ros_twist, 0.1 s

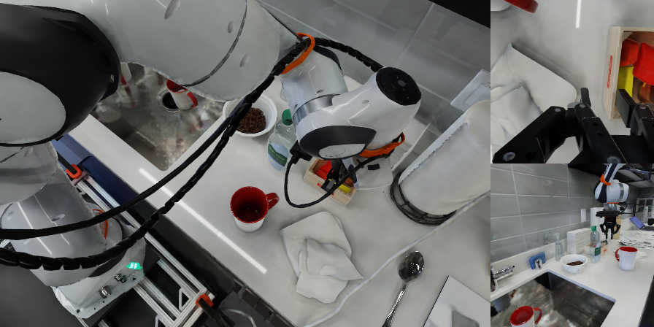R 441 -295 129, -1 2 -100, 100 9 -1, 32. Camera 82 -335 822, 34 29 -90, 66 -75 1

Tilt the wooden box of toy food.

twist: {linear: {x: 0.024, y: -0.004, z: -0.026}, angular: {x: 0.00, y: 0.00, z: 0.00}}
gripper: {position: 0.032}
